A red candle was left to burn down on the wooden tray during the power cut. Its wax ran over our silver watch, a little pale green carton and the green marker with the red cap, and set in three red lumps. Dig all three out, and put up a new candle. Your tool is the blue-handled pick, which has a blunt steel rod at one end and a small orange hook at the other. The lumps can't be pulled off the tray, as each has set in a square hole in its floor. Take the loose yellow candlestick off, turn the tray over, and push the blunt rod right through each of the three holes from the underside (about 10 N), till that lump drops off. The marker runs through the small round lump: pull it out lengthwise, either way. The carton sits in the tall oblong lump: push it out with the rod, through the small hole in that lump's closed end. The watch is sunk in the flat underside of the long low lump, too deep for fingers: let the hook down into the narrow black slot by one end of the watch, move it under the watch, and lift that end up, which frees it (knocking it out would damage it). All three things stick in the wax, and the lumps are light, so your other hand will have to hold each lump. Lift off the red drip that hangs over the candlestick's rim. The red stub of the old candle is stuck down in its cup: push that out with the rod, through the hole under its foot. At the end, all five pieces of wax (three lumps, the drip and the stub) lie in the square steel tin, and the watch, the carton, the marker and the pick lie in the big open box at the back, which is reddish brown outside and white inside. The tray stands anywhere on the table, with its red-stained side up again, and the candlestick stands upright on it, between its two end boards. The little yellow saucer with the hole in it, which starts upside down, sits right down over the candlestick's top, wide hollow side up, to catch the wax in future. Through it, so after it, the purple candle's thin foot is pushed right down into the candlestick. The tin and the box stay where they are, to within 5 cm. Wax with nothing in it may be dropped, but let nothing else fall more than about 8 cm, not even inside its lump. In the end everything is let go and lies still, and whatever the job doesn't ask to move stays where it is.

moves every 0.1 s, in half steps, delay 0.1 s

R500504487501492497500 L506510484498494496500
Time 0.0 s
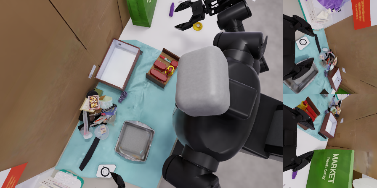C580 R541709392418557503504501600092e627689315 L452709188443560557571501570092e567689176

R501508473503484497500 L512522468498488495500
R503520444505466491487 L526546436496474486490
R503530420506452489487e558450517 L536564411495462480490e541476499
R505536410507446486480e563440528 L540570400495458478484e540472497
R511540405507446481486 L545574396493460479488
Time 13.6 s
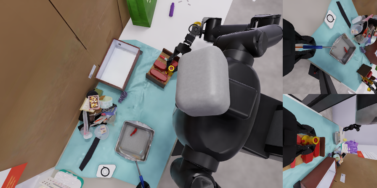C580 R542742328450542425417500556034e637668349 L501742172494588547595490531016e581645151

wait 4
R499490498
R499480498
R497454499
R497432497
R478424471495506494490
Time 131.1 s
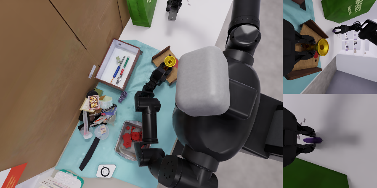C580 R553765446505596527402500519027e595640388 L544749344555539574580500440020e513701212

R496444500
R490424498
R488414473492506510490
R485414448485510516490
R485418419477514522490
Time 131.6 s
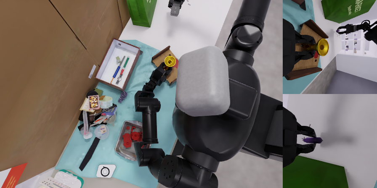C580 R554752443505597524402500520027e604635386 L544749344555539574580500440020e513701212

R482420398472516526490
R489420393473518528490
R489420393473518528490
R490424390469520528490
R490426390468522530490
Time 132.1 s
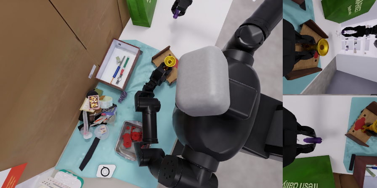C580 R553731414484599498409486539027e628630374 L544749344555539574580500440020e513701212

R496436399466522531490
R500446403464522532490
R504458412462524533490e557522428
R505466414460526533490e554528425
R505470414458528537490
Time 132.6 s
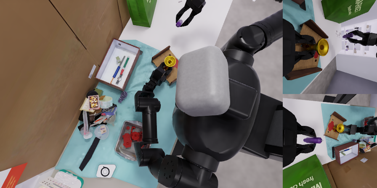C580 R552716388454585473425479563027e645631357 L544749344555539574580500440020e513701212

R506470412456528538490
R511472414455528536490
R509472414455528536490
R507476413457528535490
R505480414458526534490
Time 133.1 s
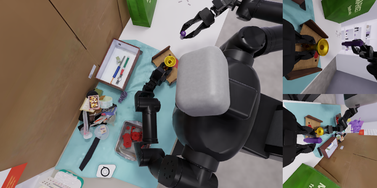C580 R554708366422550461450488586027e654637337 L544749344555539574580500440020e513701212

R491492418470518525490e510538421
R480506423479512516490e504538432
R470510439490506511490
R469516452496502506490
R475510470
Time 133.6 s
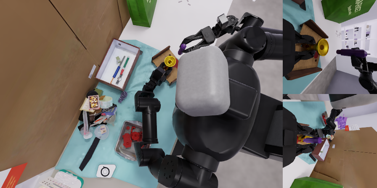C580 R551709347411529464462499593027e656644321 L544749344555539574580500440020e513701212

R485506481
R492502493
R496498500
R496498502
R496498502
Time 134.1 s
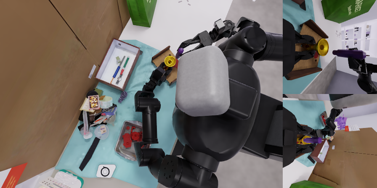C580 R549711344411528464462499592027e656646319 L544749344555539574580500440020e513701212

R498498501
R498498501
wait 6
R493502499
R487504495
R473510488
R459514483
R462518484
R472522486
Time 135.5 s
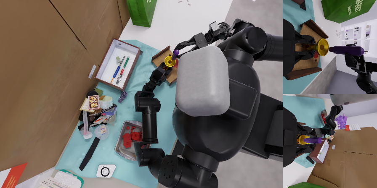C580 R543713342411528464462499593027e655650320 L544749344555539574580500440020e513701212

R486530493
R497536499
R501532502
R500524500
R500520500
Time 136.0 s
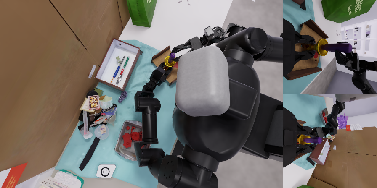C580 R540720341411527464462499593027e653656321 L544749344555539574580500440020e513701212

R502520499
R502522499
R503524501
R503520501
R503518501
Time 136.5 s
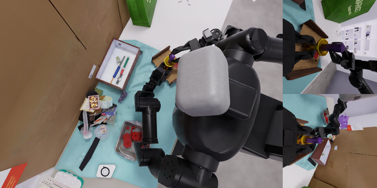C580 R540724340411527464462499592027e651659321 L544749344555539574580500440020e513701212

R503516501
R503514501
R505514502
R505514502
R505514502
R505514502
R505514502
R505514502
R505514502
R505514502
R505514502500502496526
R505514502500502496526
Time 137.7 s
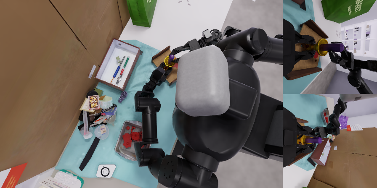C580 R540725340411526464462498592028e651661321 L544749344555539574580500440020e513701212

R504510500500500496522
R503506501499500498509
R503504501
R503502501
hold
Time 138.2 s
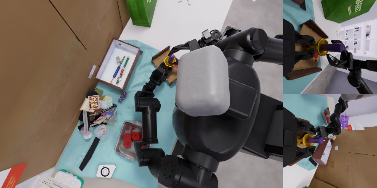C580 R540726341411527464462499593051e651661321 L544749344555539574580500440020e513701212

hold
L500500500498500501527
L500500500498500501527
L500498500500500500523
L500496500502500499510
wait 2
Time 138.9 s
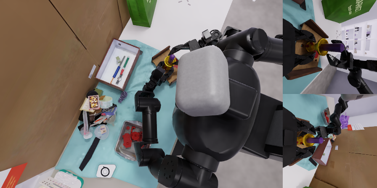C580 R540726341411527464462499593051e651660321 L544749344555540573580500440045e513701212

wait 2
R505500502
R511498504
R535490515
R557482524 L497498497
R566478529 L480488476
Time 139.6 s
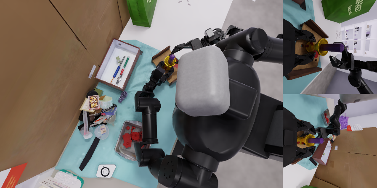C580 R545724342411527463462499592051e652658321 L544749344555539573580500440045e513701211

R565470527 L467474456e471490452
R555472523 L455470446e467486442
R544476519 L454468446
R525484511 L458472451
R514494507 L462474456
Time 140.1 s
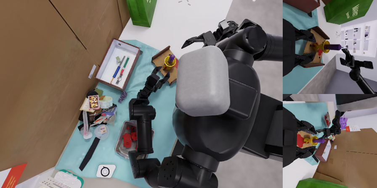C580 R558717348411527464462499592051e655650321 L536743332556539573580500440045e508699200

R505498502 L475482470
L484488483
L495494494
hold
hold
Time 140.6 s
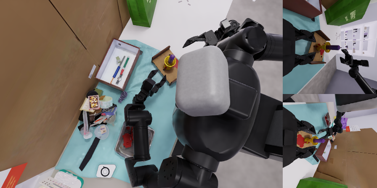C580 R559717348411528464462499593051e655649321 L531740326555539573580500440045e505696194

hold
hold
hold
hold
hold
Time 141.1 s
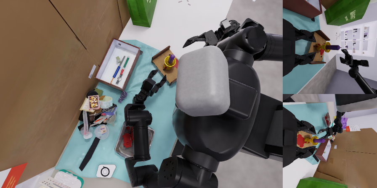C580 R559717348411527464462499593051e655649320 L531740326555539573580500440045e505696194

hold
hold
hold
hold
hold
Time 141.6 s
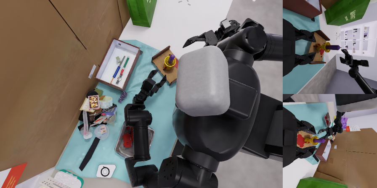C580 R559717348411527464462499593051e655649320 L531740326555539573580500440045e505696194

hold
hold
hold
hold
hold
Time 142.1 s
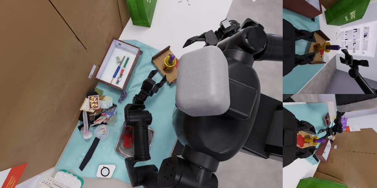C580 R559717348411527464462499593051e655649320 L531740326555539573580500440045e505696194

done
